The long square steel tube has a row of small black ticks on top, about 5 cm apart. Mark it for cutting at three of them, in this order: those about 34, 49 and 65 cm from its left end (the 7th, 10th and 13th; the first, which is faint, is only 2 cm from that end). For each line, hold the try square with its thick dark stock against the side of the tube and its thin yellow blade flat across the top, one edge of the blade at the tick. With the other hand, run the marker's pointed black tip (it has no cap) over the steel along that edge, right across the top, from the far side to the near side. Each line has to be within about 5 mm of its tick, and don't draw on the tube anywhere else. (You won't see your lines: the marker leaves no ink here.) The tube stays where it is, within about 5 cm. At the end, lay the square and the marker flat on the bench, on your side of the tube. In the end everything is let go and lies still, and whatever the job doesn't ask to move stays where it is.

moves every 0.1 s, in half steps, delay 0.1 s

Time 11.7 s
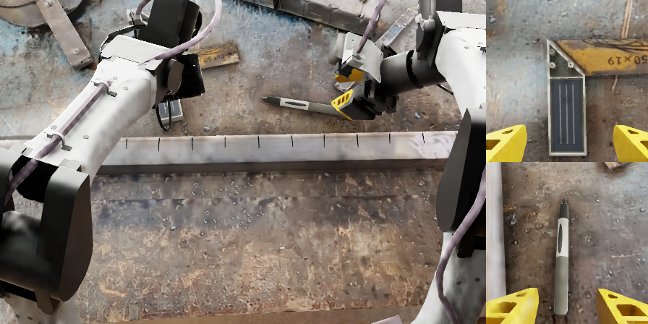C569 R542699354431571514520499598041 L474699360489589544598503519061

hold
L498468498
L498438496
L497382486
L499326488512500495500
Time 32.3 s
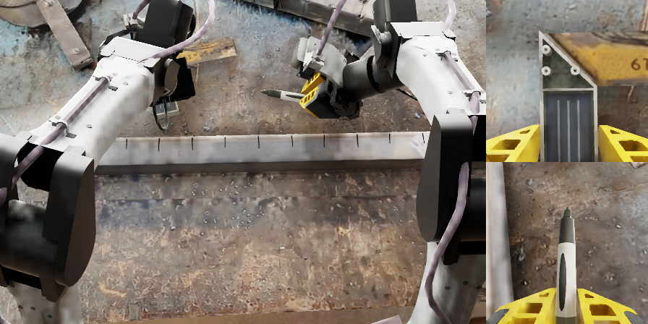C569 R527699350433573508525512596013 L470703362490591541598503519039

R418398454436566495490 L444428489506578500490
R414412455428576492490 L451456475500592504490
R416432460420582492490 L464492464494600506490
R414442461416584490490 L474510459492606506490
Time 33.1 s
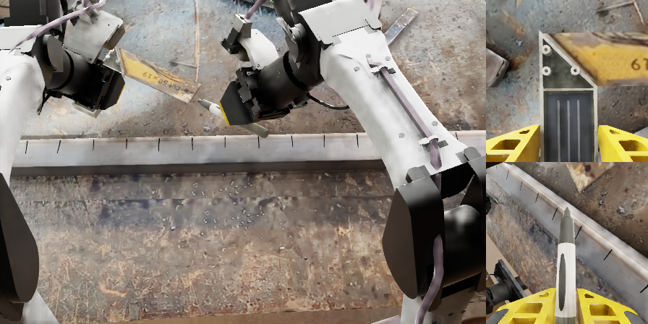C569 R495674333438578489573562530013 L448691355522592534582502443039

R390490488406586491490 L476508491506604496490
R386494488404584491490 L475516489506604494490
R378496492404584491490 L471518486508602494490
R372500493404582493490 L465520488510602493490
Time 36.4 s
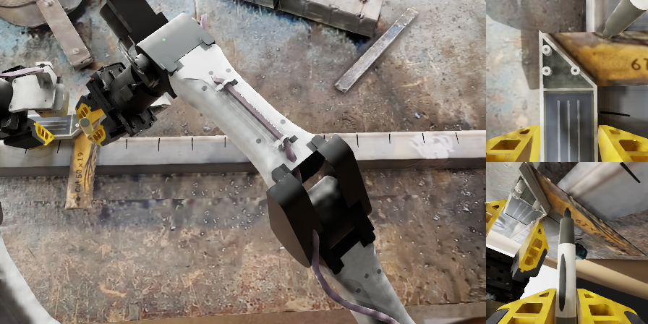C569 R448682332429566474556530423013 L430701342548588500500500400039

R506506500 L486496495501502510490
R506506500 L486496495501502510490
R506506500 L486496495501502510490
R506506500 L486496495501502510490
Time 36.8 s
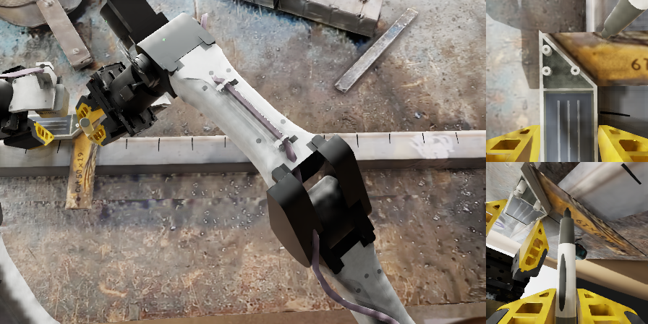C569 R449682332429566474557531424013 L430701342548588501500501400039

R504506498 L486496495502502508490
R502506496 L488496497500502508490
R500504496 L490496497
L494498498
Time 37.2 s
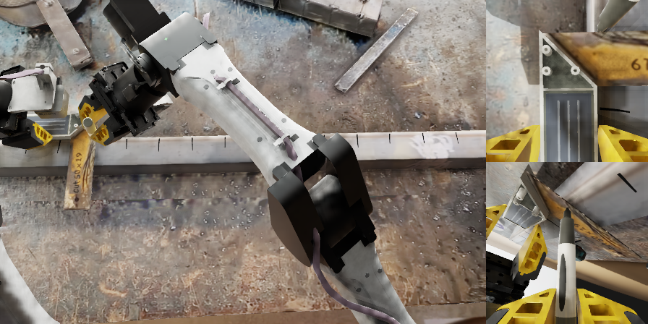C569 R449683332430566474557531424013 L429701342546589501499502400039

L494498498
L494498498
L496498498
L496498498
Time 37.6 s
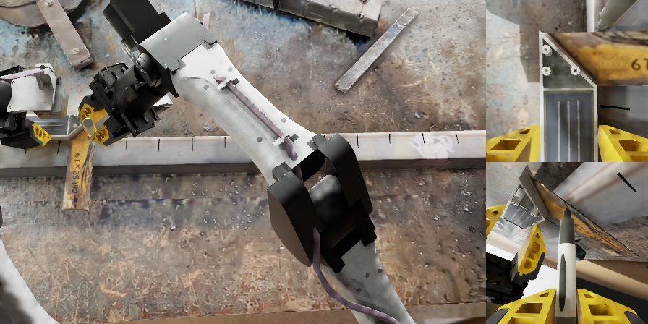C569 R449683332429566473557531424013 L429701342545589501499502400039

hold
L498494508
L499490516
L501492522
L505500526504498494490
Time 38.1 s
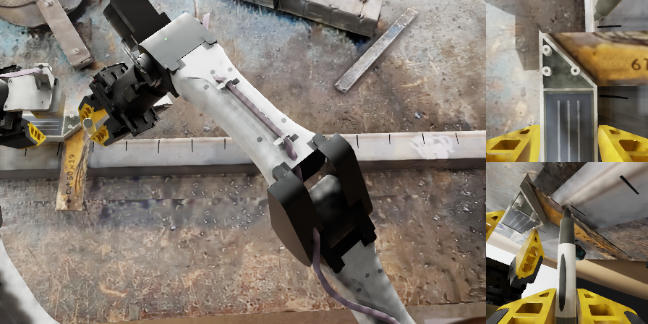C569 R449683332429566473557531424013 L426699341540592499498500400039

L511508525505498490490
L515512523505496486490
L517510523505496486490
L517510523505496486490
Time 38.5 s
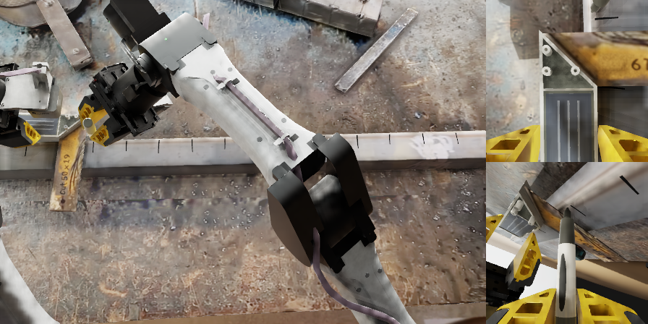C569 R449683332429566473557531424013 L426699341539592498497500400039

L517510523505496486490
L517510523505496486490
L517510523505496486490
L517510521505496486490
L515504515503496488490
L511496513504496492490
L507494510504496494490
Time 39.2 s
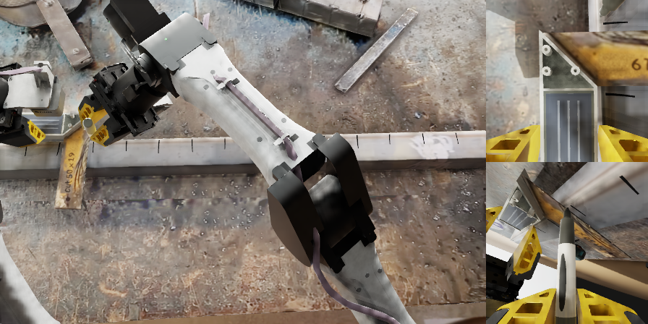C569 R449683332429566473557531424013 L427700342543590499498500400039

L506494506
L504496502
hold
hold
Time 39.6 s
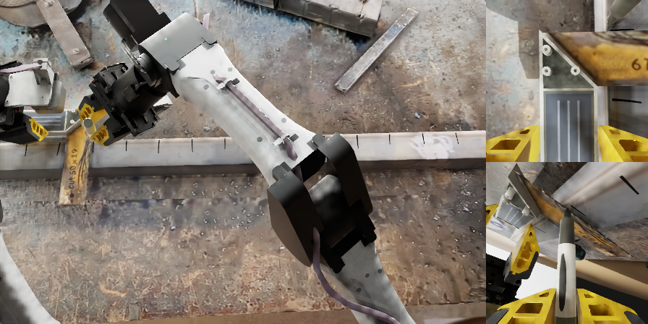C569 R449683332429566473557531424013 L428700343544590501499501400039

hold
hold
R498500496 L496498492500500504490
R498500494 L495500486
R499500490 L495502482
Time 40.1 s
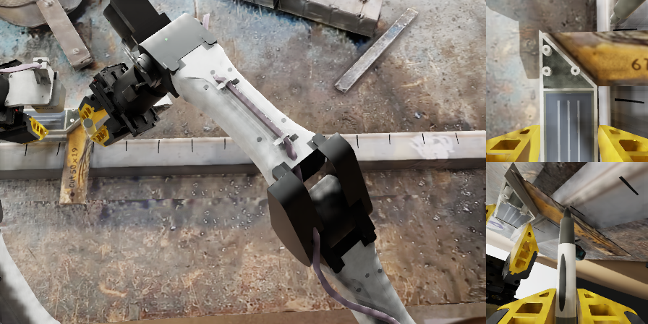C569 R449684332430566473557530424013 L427700344544590502499502400039

R499494490 L497500476
R500490492 L495500474
R504490492 L495502474
R504490492 L495502476496500506490
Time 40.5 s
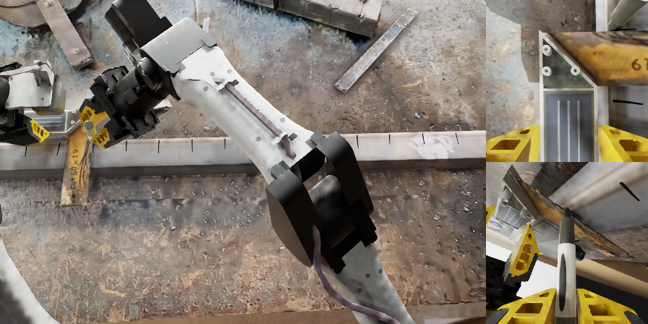C569 R449684332429564473557531424013 L428701343545589502500503400039

R504488492 L495502478496502506490
R504488492 L495502480496502506490
R504490492 L495502480496502506490
R502490494 L495502480496502506490
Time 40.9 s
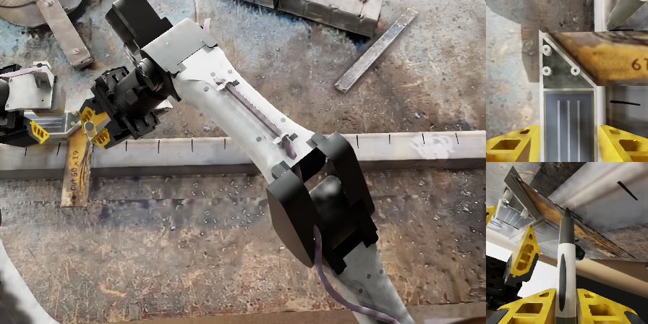C569 R449684331429564473557531424013 L428701343545589502500503400039

R500490498 L495502480496502506490
R500490500 L493502486498502506490
R500490500 L493502490
R500490500 L494502494
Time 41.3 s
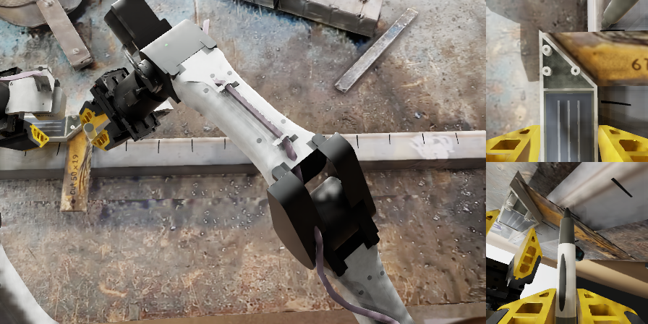C569 R449684331429566473557530423013 L428701341544590502500502400039

R500490500 L494502496
R500490502 L494502498
R500490502 L496500498
R500490502 L496500498
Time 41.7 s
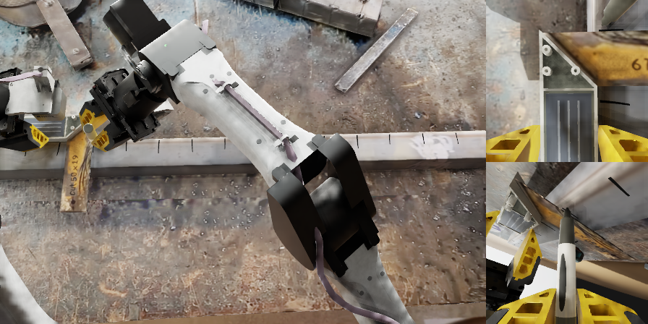C569 R449684331430566473557530423013 L428701341544590502500502400039

R500490502 L496500498
R500490502
R500492502
R500492502
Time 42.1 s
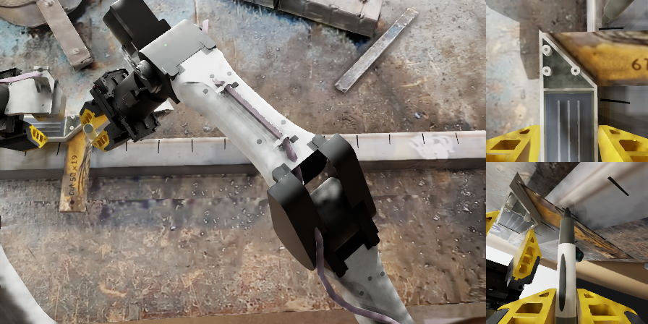C569 R449684331430566474557530423013 L428700341543590502499502400039

R500494502
R500496502
R498496500
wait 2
R496500504 L500502500
R492502506
R490510503
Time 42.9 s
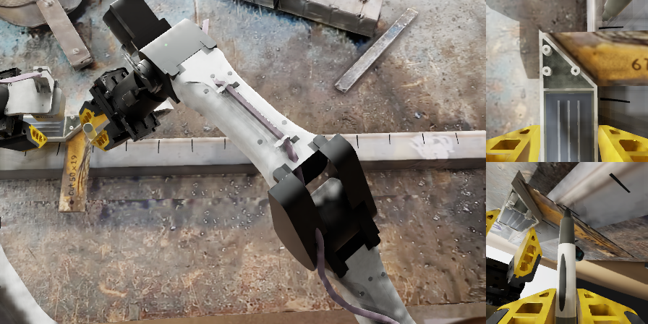C569 R449683331429566474557531424013 L427700341543590502499503400040

R490520501
R492530494
R495534484
R498534470494500496490
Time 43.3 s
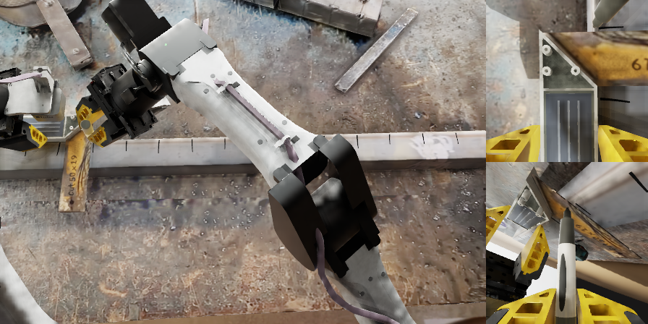C569 R448685331428565475556533424013 L427700341543590502499503400040

R496520462
R498520458496500496490
R498518458496500494490
R498518458494500494490
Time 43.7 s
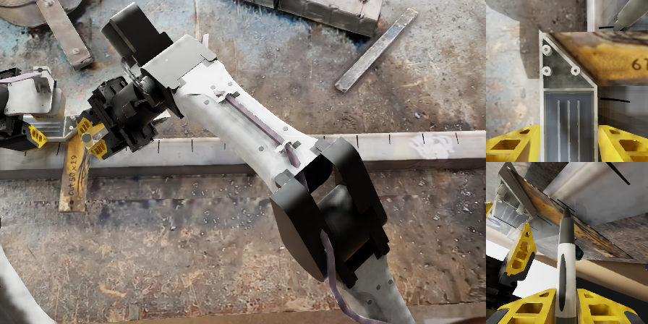C569 R448685326428565475556533424013 L427700341543590502499503400040

R498518460496502494490
R498518462
R498518460496502496490
R500510464496500496490
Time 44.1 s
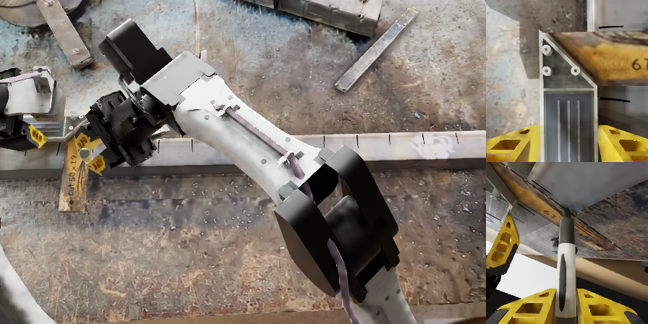C569 R448685321428565475556533424013 L427700341543590502499503400040

R500504466496500496490
R505490472
R513480477
R519466489 L501482510
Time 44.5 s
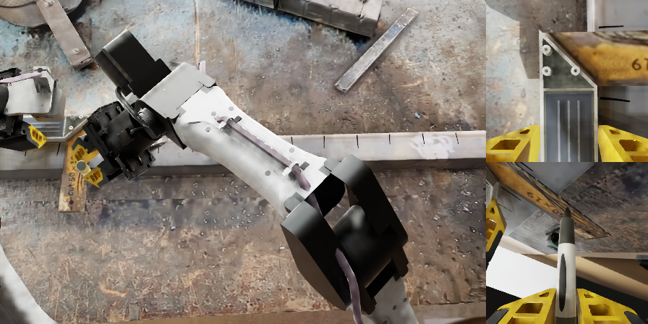C569 R448681317428565474557533425013 L427700341543590502499503400040

R522456495496502494490 L501464518
R512470503 L501466520
R499480510 L507480520502498494490
R499494510 L513492525505498490490
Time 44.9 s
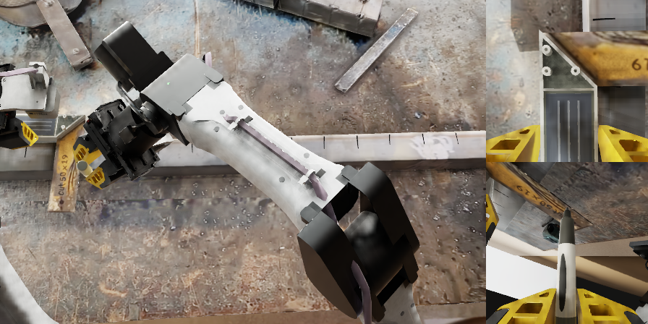C569 R451675314430566473557530424013 L424697340537593499498500400040

R500500508 L517492523505498488490
R500500508 L519488525507496486490
R500500508 L519486525509496486490
R500502508 L519488523509496486490
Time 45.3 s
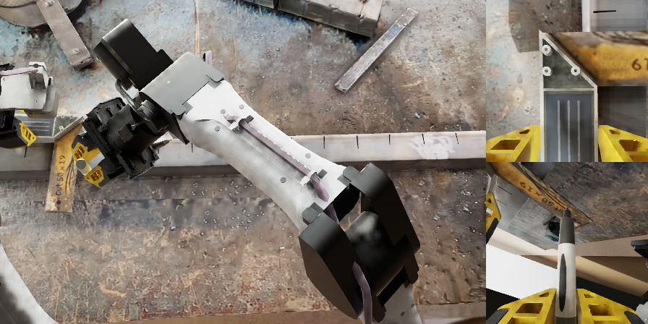C569 R451675315429566473557530424013 L424697341537593499498499400040

R502506506 L519490517507496486490
R502508506 L515494513505498490490
R502508504 L512496507502498492490
R500508504 L506498502
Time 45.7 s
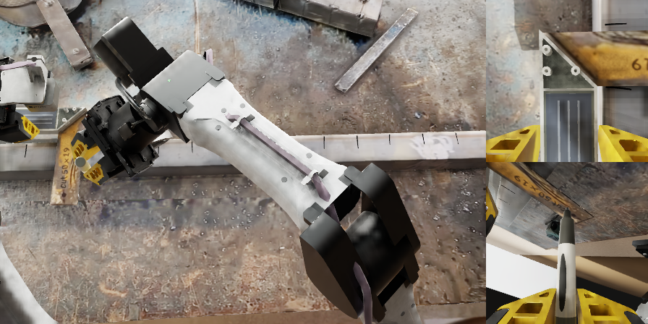C569 R451674315429566474557531424013 L426696343541591502500502400040

R500508502
R500508500
R500508500
R500508500
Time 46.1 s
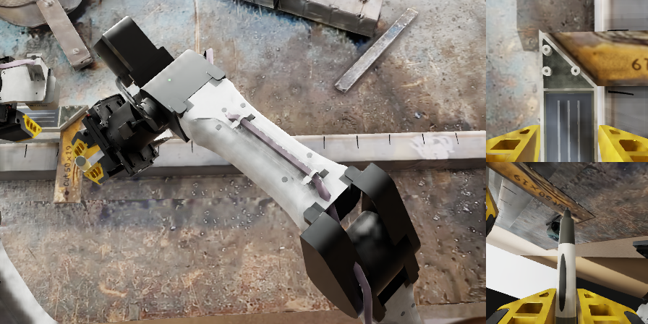C569 R451674315429566474557531424013 L426696343543590502500502400040

R500508500
R500508500
R500508500
R500508500
R500508500
R500506500
R500506500
R500506500
R500506500
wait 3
